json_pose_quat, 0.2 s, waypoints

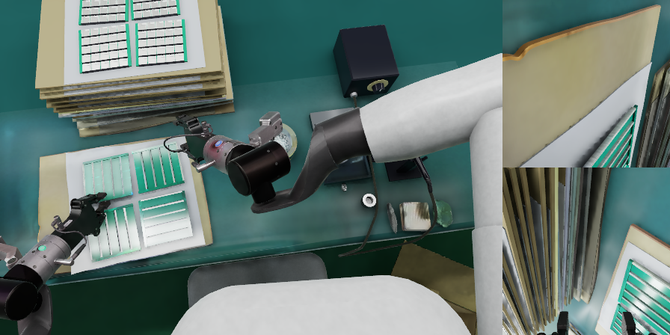R 434 117 117, 57 50 -65, -71 -10 -70, 46. L 342 315 36, 71 -36 -61, 67 5 74, 17. Camera 119 23 815, 31 -4 -95, -14 -99 0
{"right": {"position": [0.434, 0.117, 0.117], "rotation": [0.406, -0.735, 0.536, -0.092], "gripper": 0.046}, "left": {"position": [0.342, 0.315, 0.036], "rotation": [0.412, 0.670, 0.596, 0.161], "gripper": 0.017}}

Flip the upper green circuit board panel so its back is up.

{"left": {"position": [0.335, 0.315, 0.042], "rotation": [0.415, 0.666, 0.598, 0.161], "gripper": 0.018}}
